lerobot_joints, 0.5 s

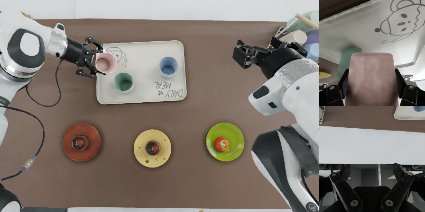R joints 28 -6 -15 -120 -19 162 -156, 674 -252 357, 74 8 -67, -9 100 2, 87. L joints -5 41 -4 -76 -44 106 -59, 700 199 90, -12 -70 -70, 96 -27 10, 69. Camera 443 -1 862, 12 -1 -99, 0 -100 1
{"right_j1.pos": 27.6, "right_j2.pos": -5.8, "right_j3.pos": -15.4, "right_j4.pos": -120.1, "right_j5.pos": -19.3, "right_j6.pos": 162.0, "right_j7.pos": -155.8, "right_grip.pos": 99, "left_j1.pos": -5.0, "left_j2.pos": 41.3, "left_j3.pos": -3.8, "left_j4.pos": -76.5, "left_j5.pos": -44.2, "left_j6.pos": 106.3, "left_j7.pos": -58.9, "left_grip.pos": 79}

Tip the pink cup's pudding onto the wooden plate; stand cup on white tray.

{"right_j1.pos": 27.6, "right_j2.pos": -5.8, "right_j3.pos": -15.4, "right_j4.pos": -120.1, "right_j5.pos": -19.3, "right_j6.pos": 162.0, "right_j7.pos": -155.8, "right_grip.pos": 100, "left_j1.pos": 1.4, "left_j2.pos": 43.3, "left_j3.pos": -10.1, "left_j4.pos": -85.2, "left_j5.pos": -67.1, "left_j6.pos": 117.4, "left_j7.pos": -56.6, "left_grip.pos": 33}
